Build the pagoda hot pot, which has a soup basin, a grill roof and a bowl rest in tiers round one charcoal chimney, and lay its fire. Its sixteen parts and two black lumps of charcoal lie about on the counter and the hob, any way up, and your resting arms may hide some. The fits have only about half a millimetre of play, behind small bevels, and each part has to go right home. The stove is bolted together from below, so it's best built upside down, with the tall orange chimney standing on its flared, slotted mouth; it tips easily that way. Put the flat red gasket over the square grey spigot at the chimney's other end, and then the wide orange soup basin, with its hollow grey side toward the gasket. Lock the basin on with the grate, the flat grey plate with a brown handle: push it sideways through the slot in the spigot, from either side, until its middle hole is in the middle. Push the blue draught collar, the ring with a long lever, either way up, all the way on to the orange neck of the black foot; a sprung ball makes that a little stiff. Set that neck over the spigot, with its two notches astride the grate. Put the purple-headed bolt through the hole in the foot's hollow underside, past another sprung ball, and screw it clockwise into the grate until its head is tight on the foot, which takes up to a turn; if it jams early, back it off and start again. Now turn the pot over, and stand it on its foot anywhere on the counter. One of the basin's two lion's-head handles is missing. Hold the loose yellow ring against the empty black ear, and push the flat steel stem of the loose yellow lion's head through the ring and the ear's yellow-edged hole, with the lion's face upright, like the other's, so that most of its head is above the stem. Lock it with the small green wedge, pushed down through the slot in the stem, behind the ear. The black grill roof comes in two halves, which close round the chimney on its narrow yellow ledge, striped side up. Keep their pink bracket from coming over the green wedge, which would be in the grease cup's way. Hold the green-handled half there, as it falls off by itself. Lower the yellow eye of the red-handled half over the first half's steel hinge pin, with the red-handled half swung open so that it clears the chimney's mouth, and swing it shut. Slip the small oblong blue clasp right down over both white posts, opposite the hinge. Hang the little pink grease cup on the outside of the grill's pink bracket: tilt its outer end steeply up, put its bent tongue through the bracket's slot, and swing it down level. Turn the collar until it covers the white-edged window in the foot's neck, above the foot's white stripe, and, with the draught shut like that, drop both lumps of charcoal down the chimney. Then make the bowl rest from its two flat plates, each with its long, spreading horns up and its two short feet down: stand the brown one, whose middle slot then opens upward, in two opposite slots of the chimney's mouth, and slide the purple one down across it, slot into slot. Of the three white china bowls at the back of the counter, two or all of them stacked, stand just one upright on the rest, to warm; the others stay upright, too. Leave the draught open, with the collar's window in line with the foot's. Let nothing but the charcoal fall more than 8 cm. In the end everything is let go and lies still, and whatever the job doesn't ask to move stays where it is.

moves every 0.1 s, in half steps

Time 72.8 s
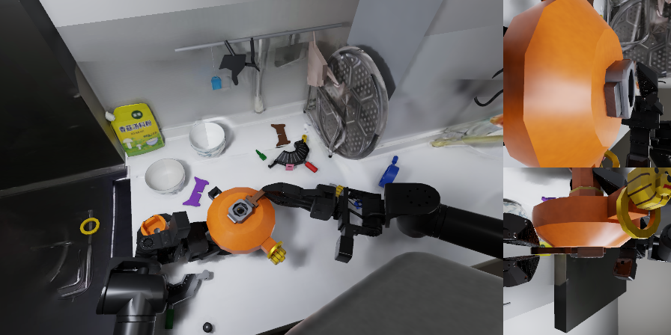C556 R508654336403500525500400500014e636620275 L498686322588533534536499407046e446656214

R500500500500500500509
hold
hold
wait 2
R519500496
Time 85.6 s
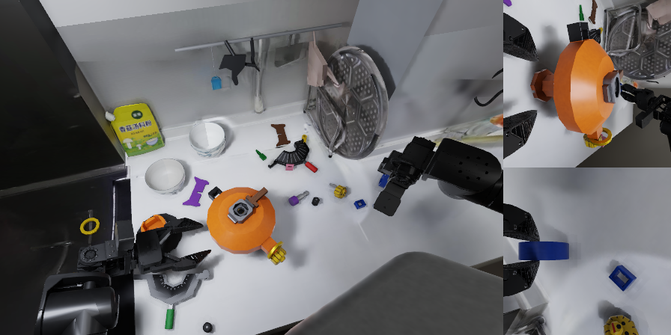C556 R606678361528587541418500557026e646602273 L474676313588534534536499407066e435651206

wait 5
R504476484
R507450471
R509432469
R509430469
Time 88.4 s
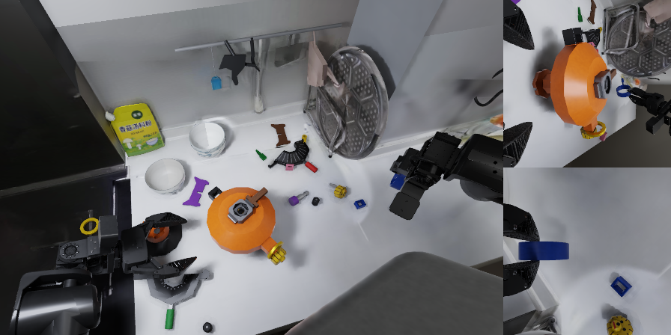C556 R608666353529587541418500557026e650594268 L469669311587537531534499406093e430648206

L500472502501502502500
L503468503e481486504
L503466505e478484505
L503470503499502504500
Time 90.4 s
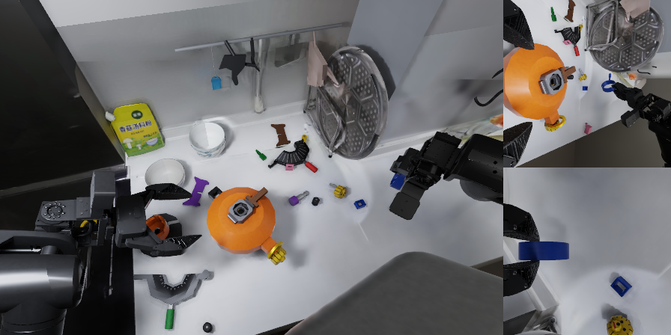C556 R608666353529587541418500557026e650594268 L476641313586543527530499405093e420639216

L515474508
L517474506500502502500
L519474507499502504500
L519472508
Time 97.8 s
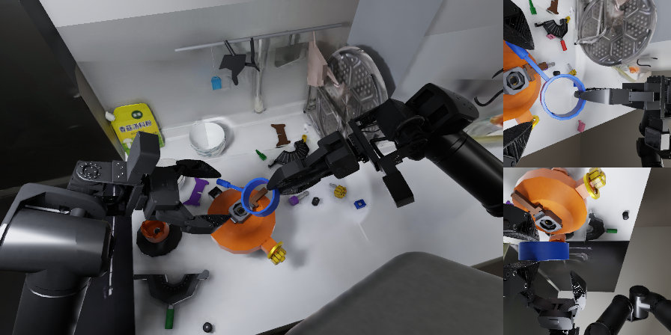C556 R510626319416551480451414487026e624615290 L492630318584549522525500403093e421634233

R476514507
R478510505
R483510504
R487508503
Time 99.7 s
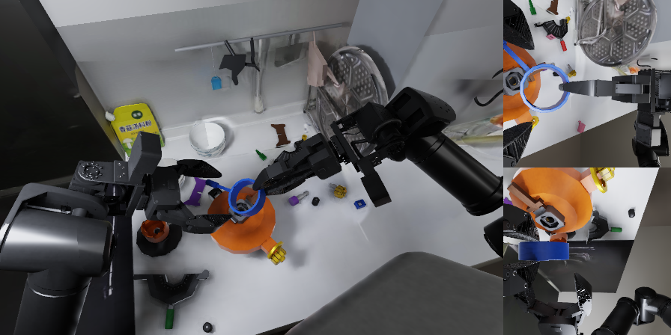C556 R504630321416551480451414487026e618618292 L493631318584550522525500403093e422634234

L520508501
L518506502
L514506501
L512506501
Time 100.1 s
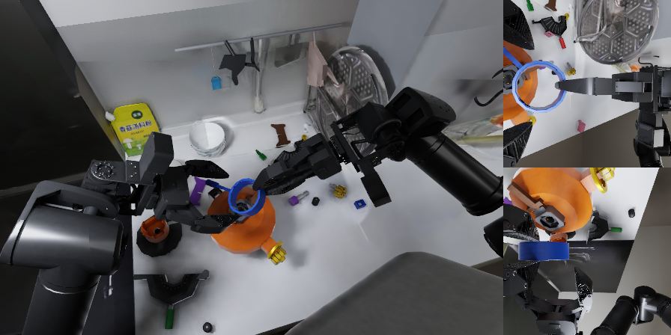C556 R504630321416551480451414487026e618618292 L496632319584550521524500403093e423634235

L510506500
L510508500
L510508500
L510508500
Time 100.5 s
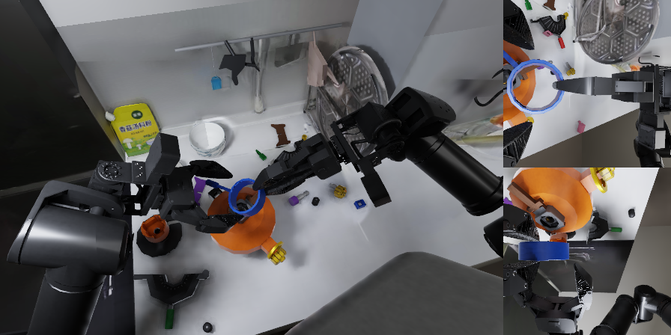C556 R504630321416551480451414487026e618618292 L498633319584550521524500403093e424635236

L508506500
L508506500
L508506502
L508506500
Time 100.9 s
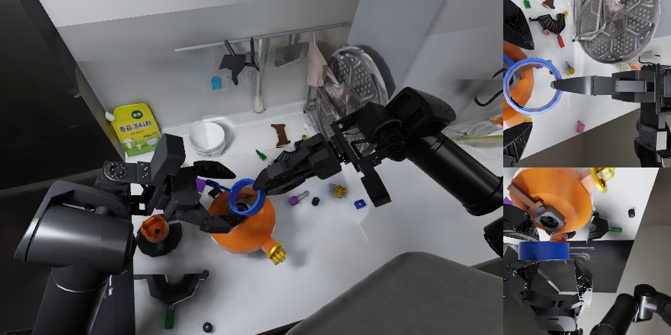C556 R504630321416551480451414487026e618618292 L499634319584550521524500403093e425635236

L504506501
L504506501
L506506501
L506506499
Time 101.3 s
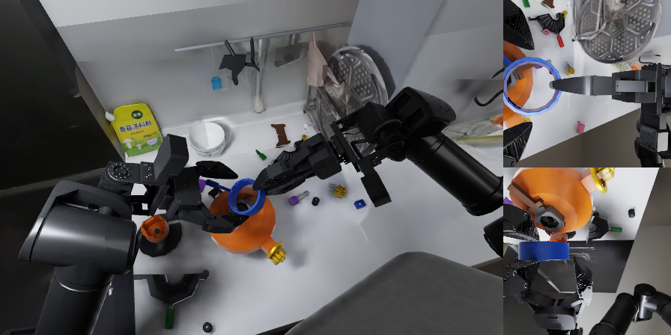C556 R504630321416551480451414487026e618618292 L500634320584550521524500403093e425636236

L506506501
L508508502
L508508500
L504506501
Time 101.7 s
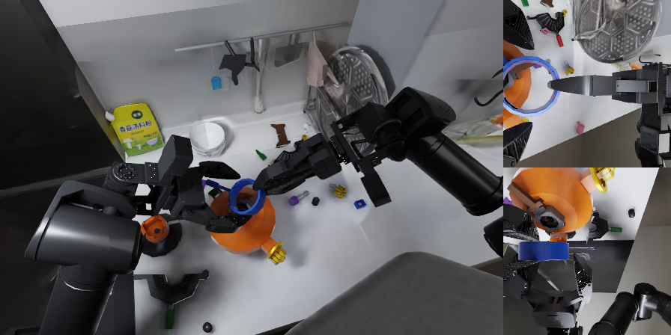C556 R504630321416551480451414487026e618618292 L502635320584550521524500403093e426636237

L500504500498500500460
L500502500498500500460
L500502498498500500460
L500500500500500500460
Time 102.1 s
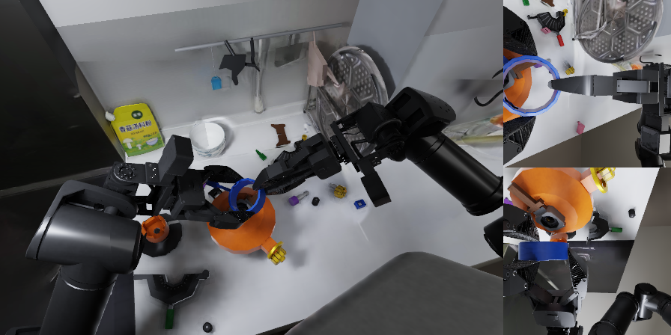C556 R504630322416551480451414487026e618618292 L502635320584550521524500403076e426636237

L500500500500500500460
L500500500500500500460
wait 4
R500500500500500502516
R500500500500500502516
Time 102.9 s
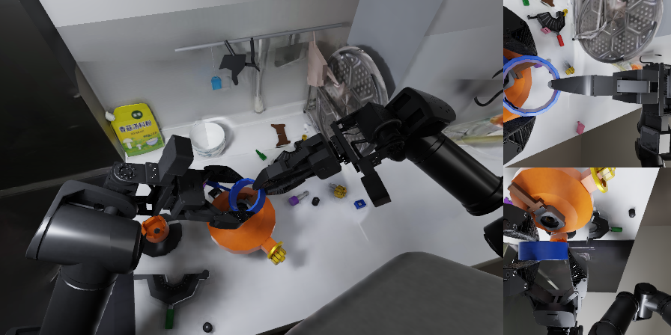C556 R503630321416550480451414487030e618618292 L502635320584550521524500403076e426636237

R500500498500500500513
R500502500500500500506
hold
hold
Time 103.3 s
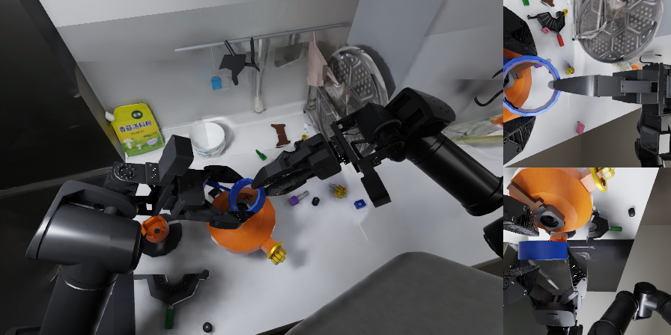C556 R503630321416550480452413487040e619618292 L502635320584550521524500403076e426636237

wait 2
R519490505
R533480508
R538478513
R520486509
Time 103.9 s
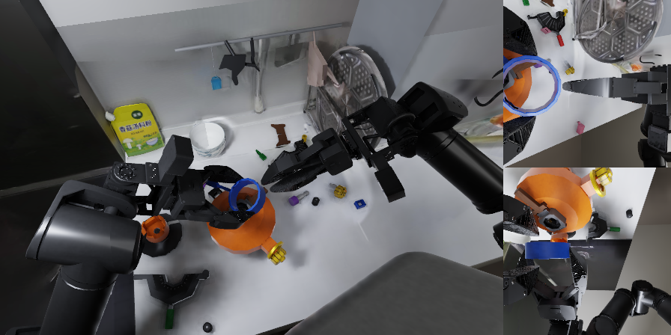C556 R509626322416550479452413487040e621616291 L502635320584550521524500403076e426636237

R517490508
R518490504
R519490507
R515490506
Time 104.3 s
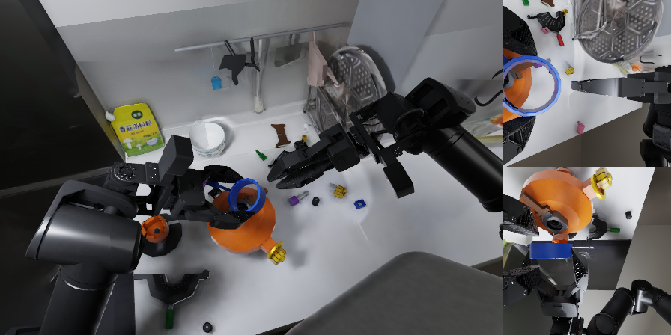C556 R512625323416550479452413487040e623614291 L502635320584550521524500403076e426636237

R513492505
R513494505
R513494505
R511492505
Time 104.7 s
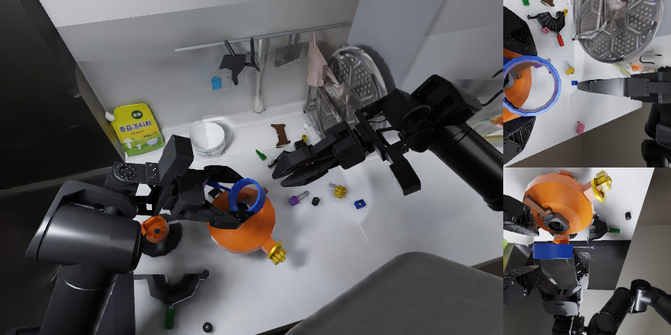C556 R514624324416550479452413487040e624613291 L502635320584550521524500403076e426636237

R509492504
R505496503
R503498503
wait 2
L496504499490490506490
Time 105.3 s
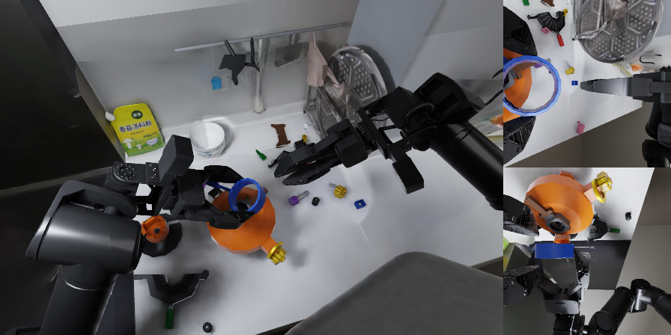C556 R515623324416550479452413487040e624613291 L501636320583551521526498403076e426636237

L492506500479478511490
L485502503480476514490
L479502503483476512490
L485502503490484508490
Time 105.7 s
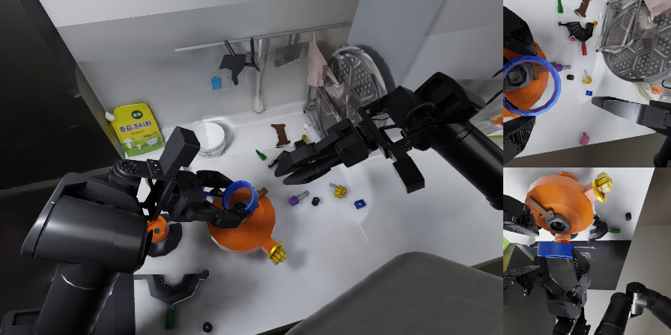C556 R515623324416550480452413487040e624613291 L498638320574561527543487410076e426632242

L487500501495488505490
L479508501490486506490
L475508502490484508490
L481504504494488507490
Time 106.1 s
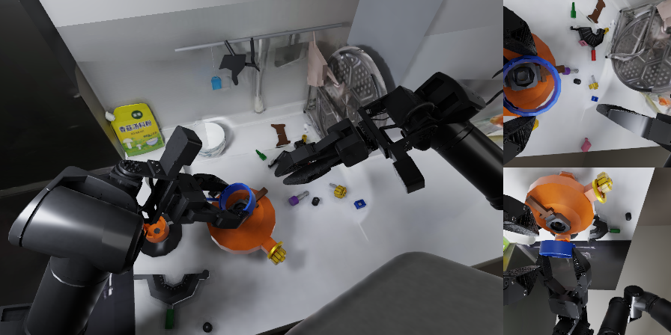C556 R515623324416550480452413487040e624613291 L496640320570566528550483415076e423628244

L466504506494484509490e446436493
L459504509494482509490e456442494
L458508511492482508490
L463510508492484506490
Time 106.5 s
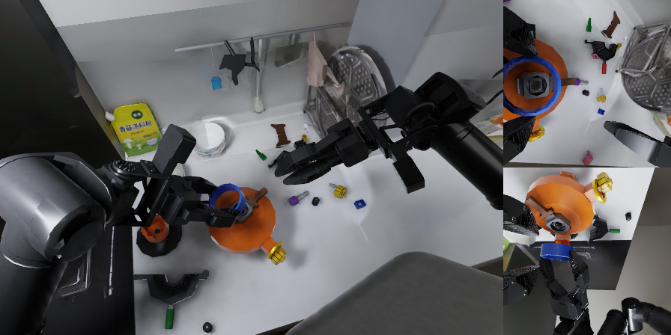C556 R515623324416550480452413487040e624613291 L489641321563571532560482422076e416618243

L474506504495488505490
L475508502495490505490
L472510504495488505490
L468512505495486505490
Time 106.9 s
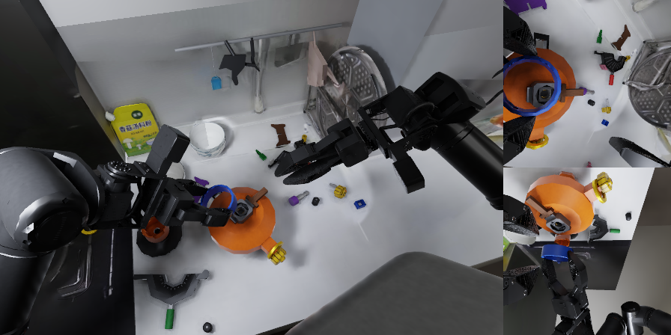C556 R515623324416550480452413487040e624613291 L485643321558574534567481428076e413614242

L469512503495486505490
L469512503494486507490e485476492
L470512503494488507490e481472492
L468512505495488505490
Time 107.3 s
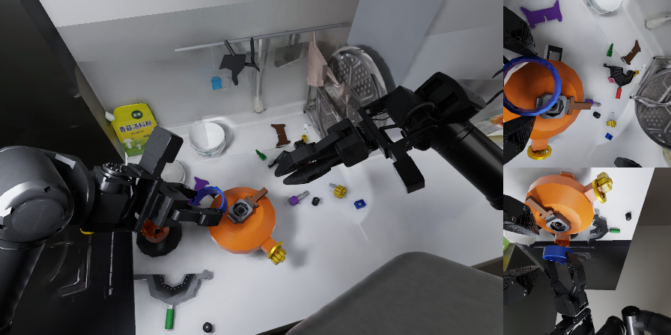C556 R515623324416550480452413487040e624613291 L479646321551578536574481435076e411610241

L469512503495488505490
L468512505497486505490
L470512505497486505490e479466483
L477510503495490503490e477460482
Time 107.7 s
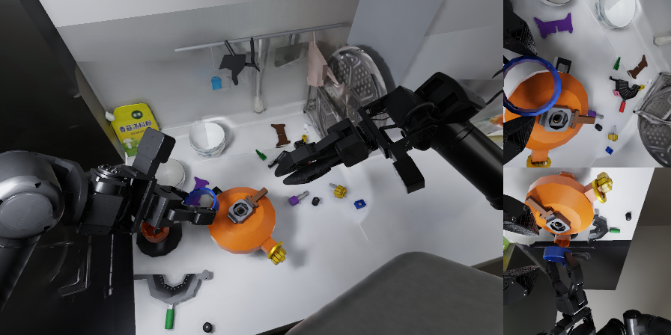C556 R515623324416550480452413487040e624613291 L474648322546580538580482442076e408607239

L471512499497490505490
L471512501497488505490
L471514501497488505490
L470512503497488505490e487472487
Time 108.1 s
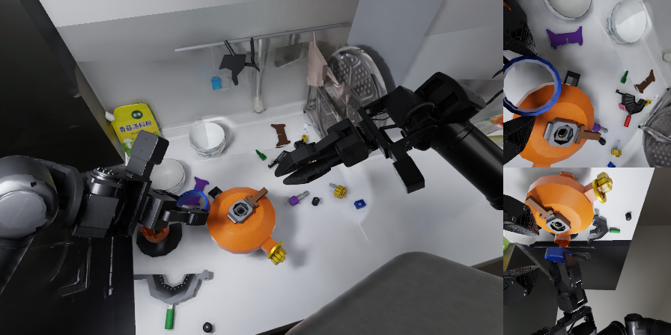C556 R515623324416550480452413487040e624613291 L469650322540582540585483449076e406604237

L470512503497488503490e485468484
L469512501497490505490
L473512500497490505490
L473512502497488503490
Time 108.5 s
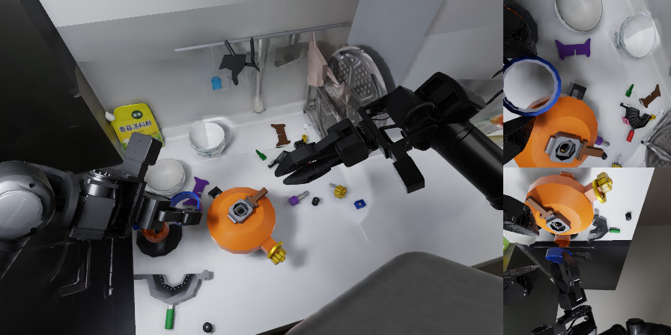C556 R515623324416550480452413487040e624613291 L463652323534584541589485456076e404600234

L470512503497486503490
L470514503497486505490e493484488
L473514502497488505490e492484490
L473512500499490504490
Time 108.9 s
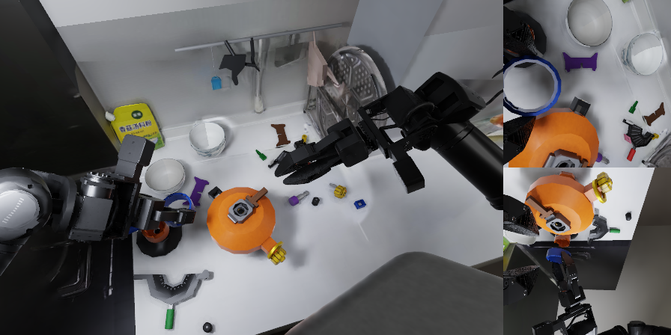C556 R515623324416550480452413487040e624613291 L458655323528586542593487465076e403598233

L475512500499488504490
L473514500497486503490
L475516500497488503490
L471516501497486503490
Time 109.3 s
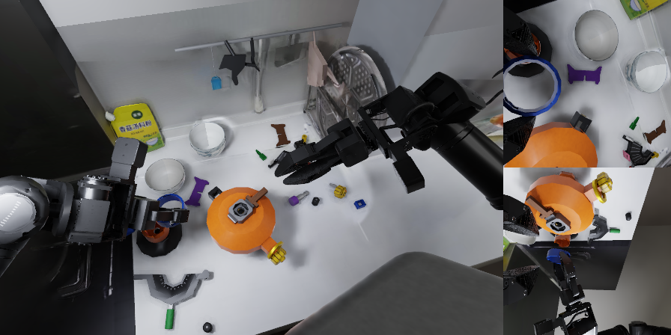C556 R515623324416550480452413487040e624613291 L453657324522587544596489474076e403598231

L473518500497486503490
L480514499499490504490
L482514498499490504490
L480514499499486504490
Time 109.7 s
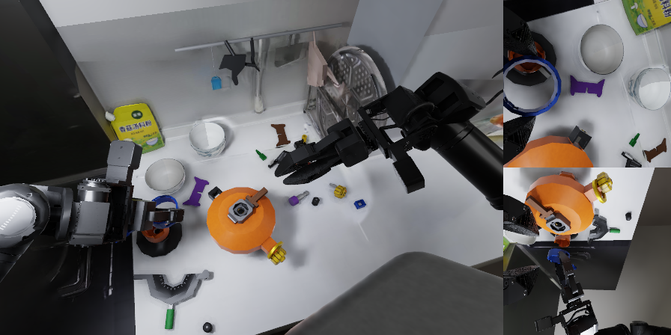C556 R515623324416550480452413487040e624613291 L448659324515588545598492482076e402598230

L476518498497486503490
L474520498497486503490
L475516500500486502490
L478518499500484502490
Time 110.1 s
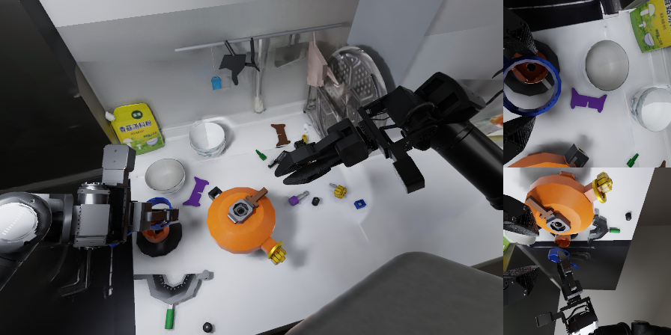C556 R515623324416550480452413487040e624613291 L443662324509589546600494493076e402599228

L480520497499484504490
L482522496499484504490
L482520498499486504490
L486516497498490501490
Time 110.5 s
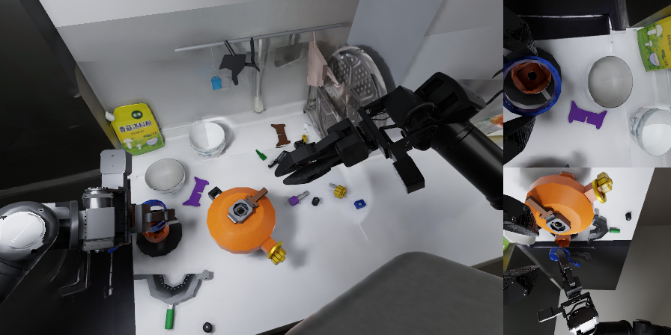C556 R515623324416550480452413487040e624613291 L439666324501589546600497504076e402600227

L488514497500488502490
L488516499501486502490
L493518496500488502490
L490516498500490502490
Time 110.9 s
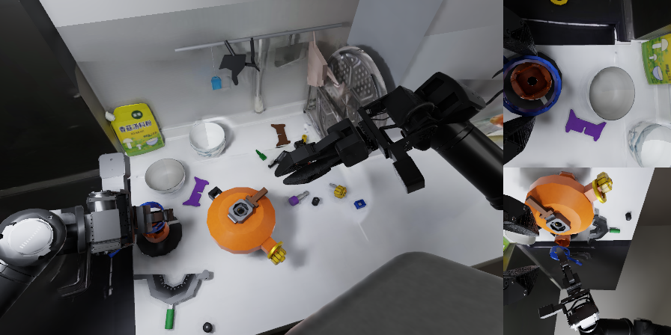C556 R515623324416550480452413487040e624613291 L437668325496589546599498513076e402602226

L494514499500490502490
L494514499500492502490
L499512498500494500490
L498510500500494502490
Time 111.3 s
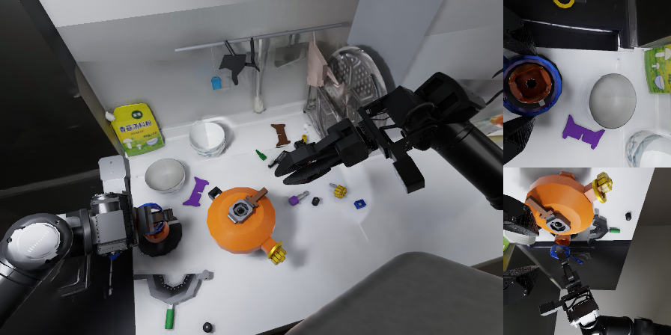C556 R515623324416550480452413487040e624613291 L436671325492588546598499519076e402603226

L498510500500494502490
L500510498502494500490
L500510498502494500490
L499512498500494502490
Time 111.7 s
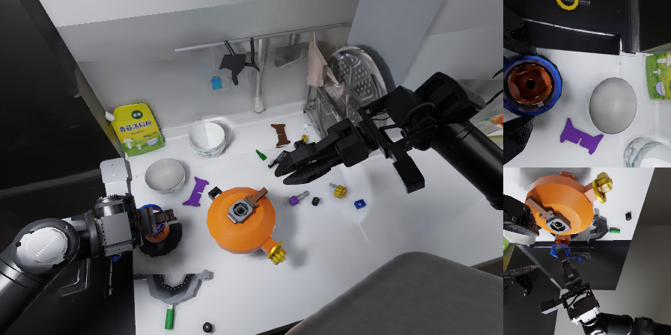C556 R515623324416550480452413487040e624613291 L435672325489588546597500523076e402604225

L498510500500494502490
L500510498500494500490
L500510498500494500490
L500510498502494500490
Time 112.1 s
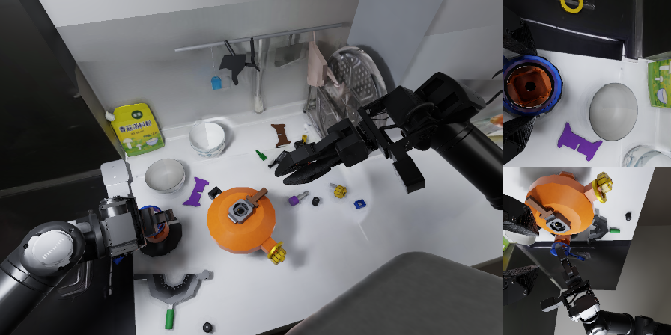C556 R515623324416550480452413487040e624613291 L435674325486588546596500528076e402605225

L500510500502496500490
L499512498500496502490
L498508500500494502490
L502506499
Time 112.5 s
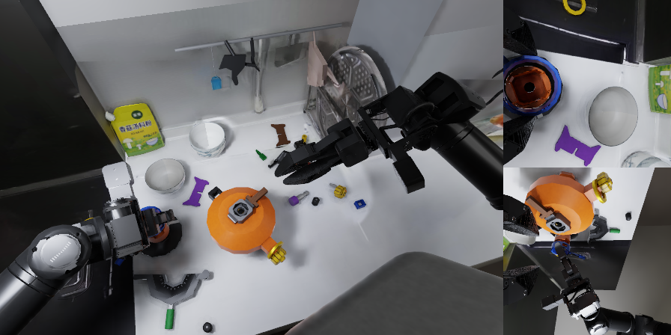C556 R515623324416550480452413487040e624613291 L434675325484587546595501531076e403606225

L502504499
hold
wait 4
L502504500
L502506500
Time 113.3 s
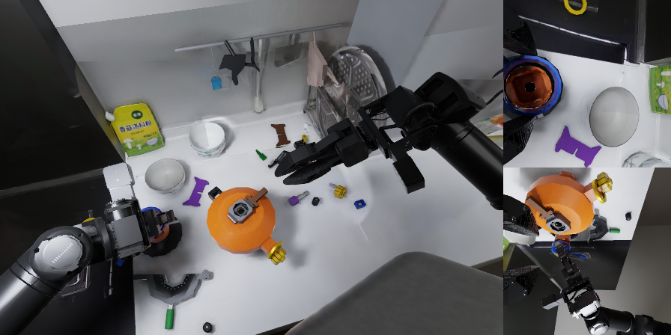C556 R515623324416550480452413487040e624613291 L434676324484587546595501532076e403606225

L502508499502500500490
L502508499
L503508497
L500506500
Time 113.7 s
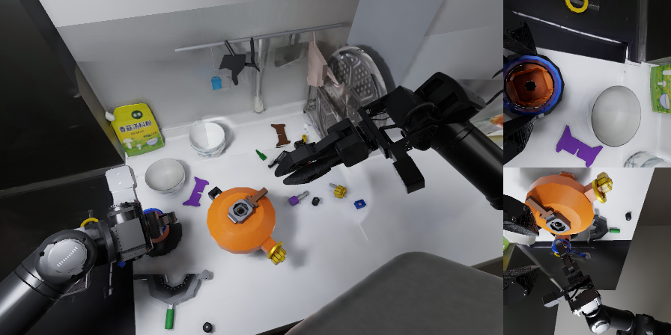C556 R515623324416550480452413487040e624613291 L435677324483587547595501532076e403607225

L500506500
L500506500
L500506500
L500508500
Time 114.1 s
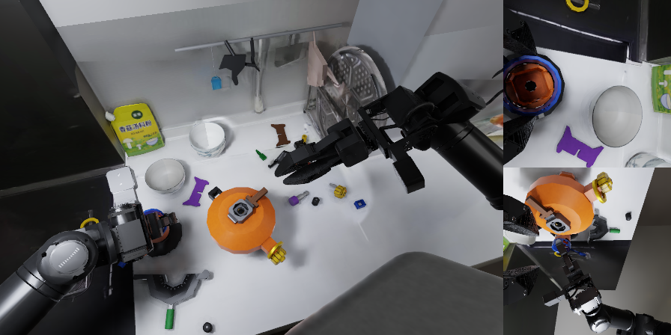C556 R515623324416550480452413487040e624613291 L435678324483587547595501532076e403607225

L500506500
L500506500
L500508502
L500506500
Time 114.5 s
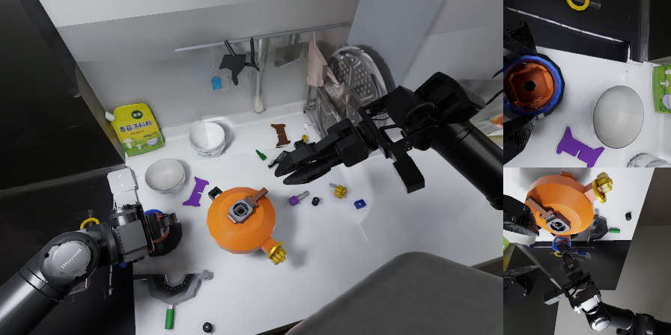C556 R515623324416550480452413487040e624613291 L435679324483587547595501532076e403608225

hold
hold
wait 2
L500508500
L500514500
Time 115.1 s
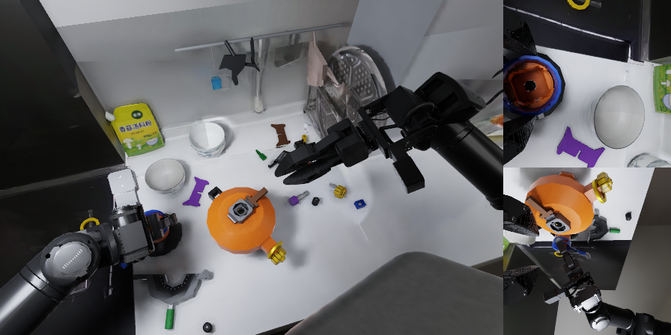C556 R515623324416550480452413487040e624613291 L435680324483587547595501532076e403608225

L500516500
L500514500
L500512500
L500512498
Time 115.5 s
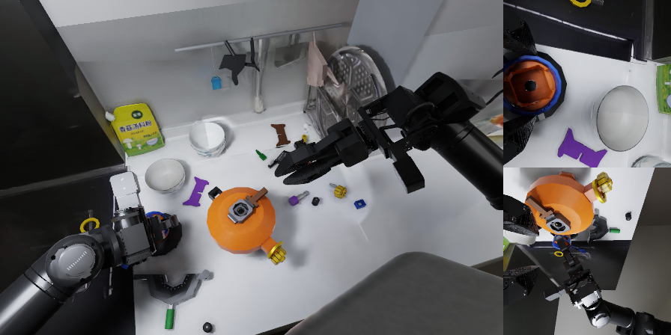C556 R515623324416550480452413487040e624613291 L435683324483587547595501532076e403609225

L500512498
L500512498
L500512498500502498490
L500510498
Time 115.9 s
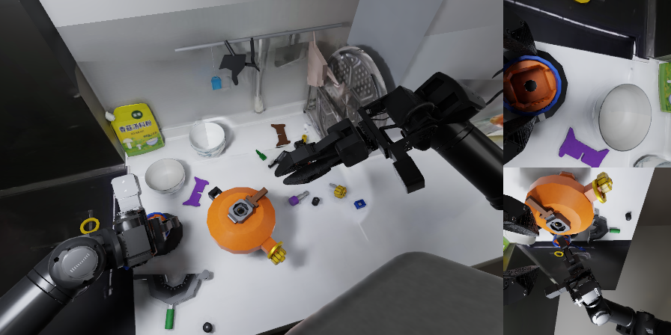C556 R515623324416550480452413487040e624613291 L435685325485587547595500531076e403609225

L497510497
L497510497
L497508497
L499508498
